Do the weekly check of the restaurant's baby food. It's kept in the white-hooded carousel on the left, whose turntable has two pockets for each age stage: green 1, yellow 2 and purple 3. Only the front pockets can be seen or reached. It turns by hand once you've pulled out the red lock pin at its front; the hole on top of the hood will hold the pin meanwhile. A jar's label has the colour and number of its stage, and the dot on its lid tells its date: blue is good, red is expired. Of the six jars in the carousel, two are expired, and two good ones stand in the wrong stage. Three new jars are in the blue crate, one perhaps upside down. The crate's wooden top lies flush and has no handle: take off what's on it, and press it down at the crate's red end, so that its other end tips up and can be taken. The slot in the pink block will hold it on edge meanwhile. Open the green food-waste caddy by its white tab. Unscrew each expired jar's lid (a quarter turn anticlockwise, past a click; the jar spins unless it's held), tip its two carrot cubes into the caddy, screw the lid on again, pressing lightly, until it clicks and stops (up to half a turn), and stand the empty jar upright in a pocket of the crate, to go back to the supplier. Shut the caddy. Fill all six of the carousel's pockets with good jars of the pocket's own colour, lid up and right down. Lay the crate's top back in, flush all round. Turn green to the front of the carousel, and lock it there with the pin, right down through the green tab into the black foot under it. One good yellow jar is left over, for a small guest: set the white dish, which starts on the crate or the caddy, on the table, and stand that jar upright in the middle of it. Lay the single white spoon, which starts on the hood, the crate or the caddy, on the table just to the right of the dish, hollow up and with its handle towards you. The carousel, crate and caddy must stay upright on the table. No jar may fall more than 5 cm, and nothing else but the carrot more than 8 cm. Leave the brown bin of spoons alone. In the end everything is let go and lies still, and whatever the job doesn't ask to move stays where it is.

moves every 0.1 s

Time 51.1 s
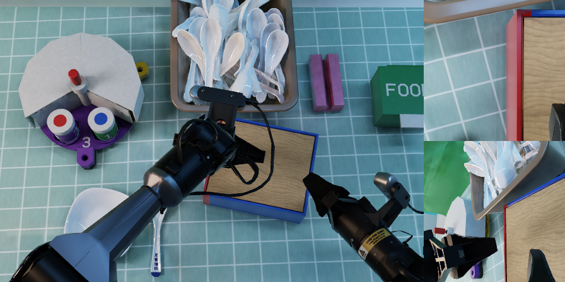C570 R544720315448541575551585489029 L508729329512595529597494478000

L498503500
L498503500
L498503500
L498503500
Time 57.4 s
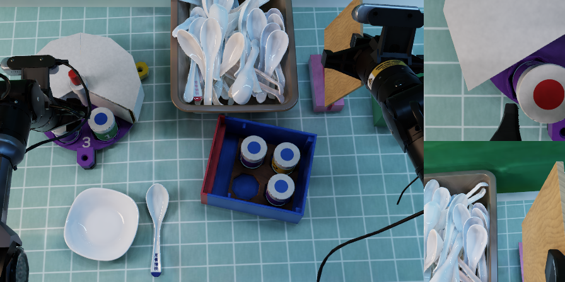C570 R557689363493566575600508502005 L435732343499597526600500504059

R506546539484495487496 L499485507505501500500
R502549531487498493496 L499485507505501500500
R500539519492500498496 L499487506504500500500
R500527512495500499496 L500489505503500500500
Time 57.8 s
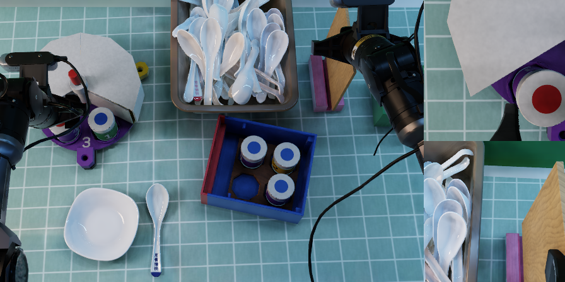C570 R558706373498577564600499505005 L435730345499596529600500503059

R500511506 L500493502
R501501504 L500497500
R501496502
R501495502
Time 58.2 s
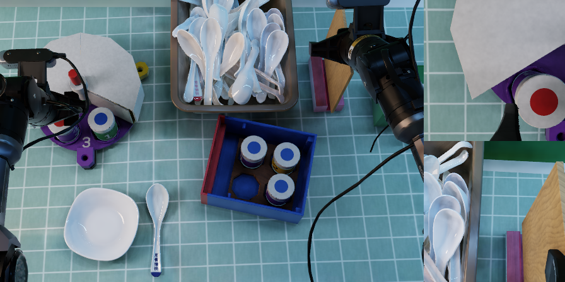C570 R557708374498578562600498506005 L435728345499595530600500504059

R501496502
R502496501
R502497501
R501498501
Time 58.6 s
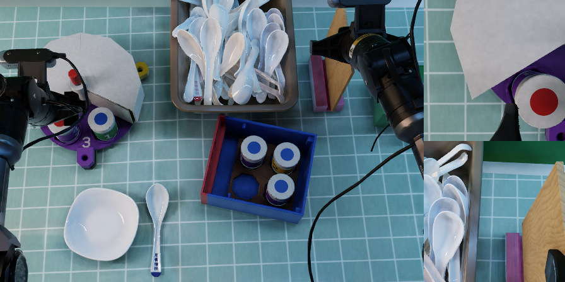C570 R558708374498578563600498505005 L435728345499595530600500504059

R500498500
hold
hold
R500500500
R500502500
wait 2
R500508501
R500515501
R500518501
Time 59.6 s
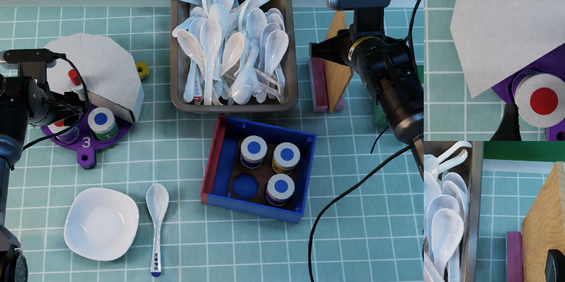C570 R558710374497578563600499506005 L435728345499595530600500504059

R501518502
R501516502
R501516502
R501513502
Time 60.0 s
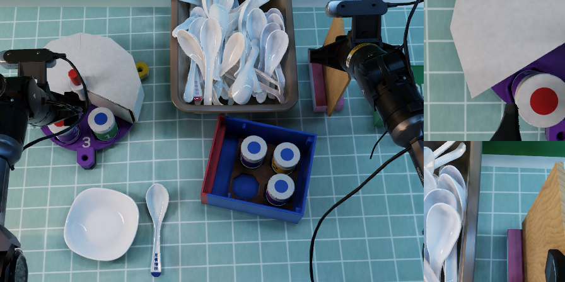C570 R558715374497578563600499505005 L435728345499595530600500504059

R501508502
R500505502
R501503501
R501503501
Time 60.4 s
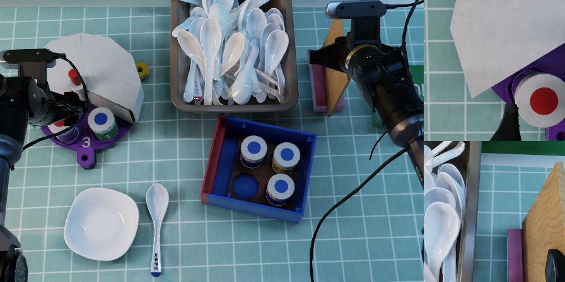C570 R558716374497577563600499505005 L435728345499595530600500504059

R500503501
R500502501
hold
hold
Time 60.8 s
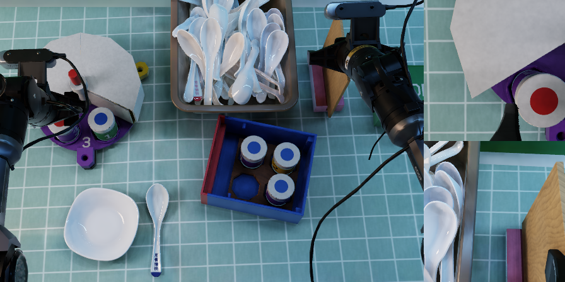C570 R558716374498578563600499505005 L435728345499595530600500504059

hold
hold
R500500500500500500525
R500500500500500500525
R500500500500500500516
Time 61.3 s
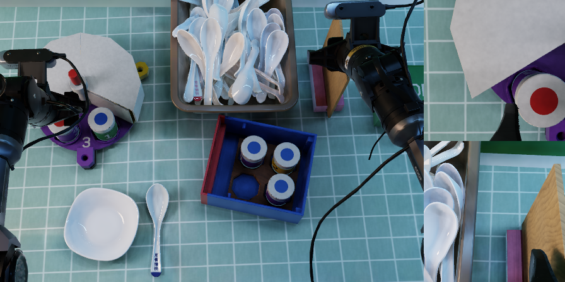C570 R558716374498577563600499505027 L435728345499595530600500504059

hold
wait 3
R501487487
R502473475
R515459464509499503500
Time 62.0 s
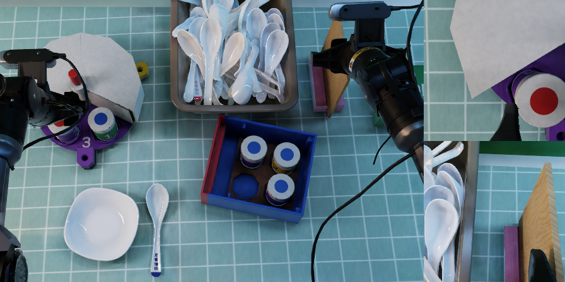C570 R559711370498576565600499505028 L435728345499595530600500504059

R527451458518499505500
R535458460524499506500
R539464464526501505500
R536485469521502503489
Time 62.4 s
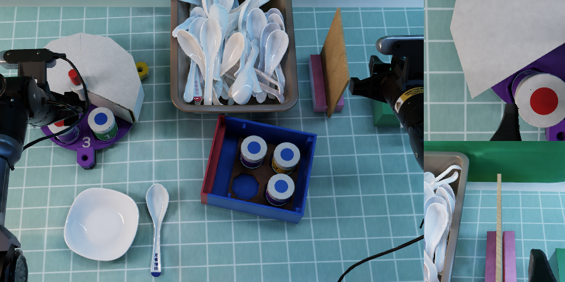C570 R571698357494559581600504505025 L435728345499595530600500504059

R532501472516503502489
R528525476511503501494
R525540479509502500500
R523555481507502499500
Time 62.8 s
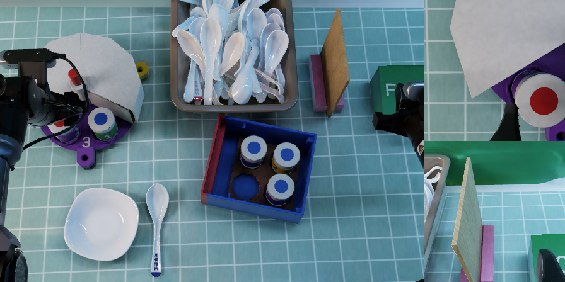C570 R581708348495549587600504503017 L435728345499595530600500504059

R523562482506503499500
R524568483504505498500
R524570482503506497500
R523562484502506496500
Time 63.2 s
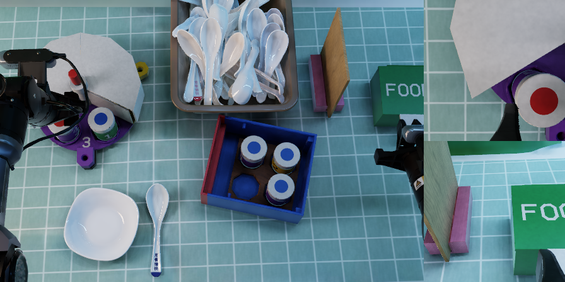C570 R588731342499546589600503499017 L435728345499595530600500504059

R521554485501506495500
R516538490501505495500
R513526492500504496500
R509513496500503497500
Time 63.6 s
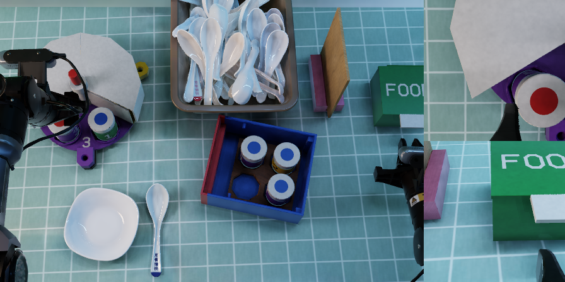C570 R592744339504546589600499496017 L435728345499595530600500504059

R506507497
R504504497
R503504497
R503504497
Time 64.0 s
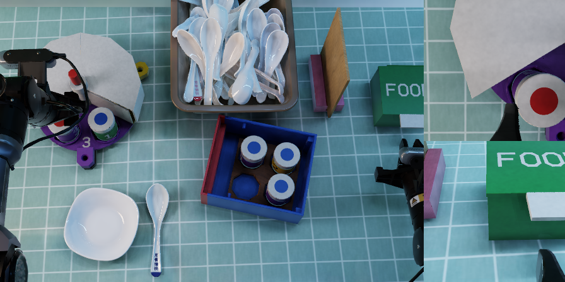C570 R592744339506545589600498495017 L435728345499595530600500504059

R503504496
R502503497
R501502498
hold
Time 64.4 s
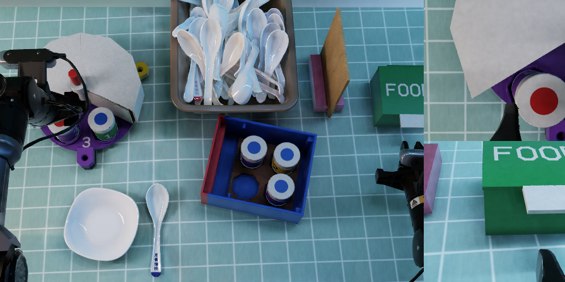C570 R593745339507546589600497494017 L435728345499595530600500504059

hold
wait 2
R500502512
R500503524501499501500
R500499529
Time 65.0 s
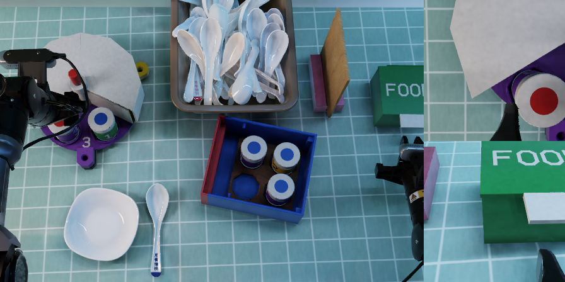C570 R593745343507545589600497494017 L435728345499595530600500504059

R500495527
R500481517497499501500
R499468510495499501500
R499456510495500501500
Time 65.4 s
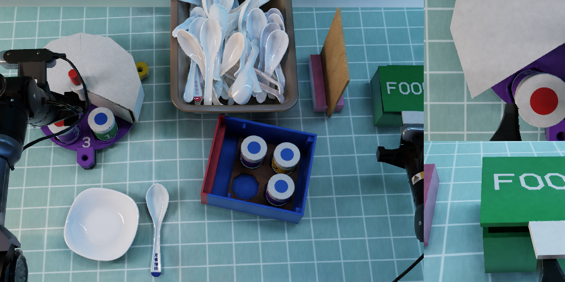C570 R593740348506548588600497494017 L435728345499595530600500504059

R500451514495500501500
R500452521495500501500
R500455525494500501500
R501460531494500501500
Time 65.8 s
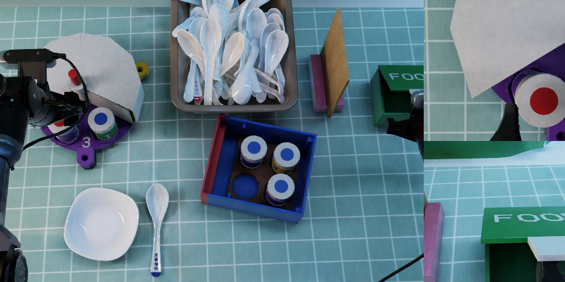C570 R593725355506552585600498494017 L435728345499595530600500504059

R501463534494499501500
R500469539494499500500
R501478542493499500500
R501488542492500500500
